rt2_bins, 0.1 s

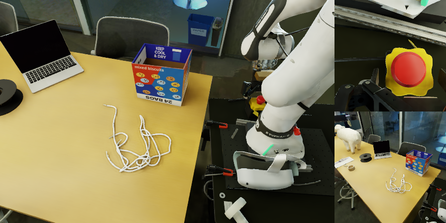R 5 -182 68, -7 46 -88, 99 16 0, 88. Camera 339 521 839, 7 -62 -78, -99 -11 0

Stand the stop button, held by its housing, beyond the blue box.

0 128 128 128 128 128 128 1
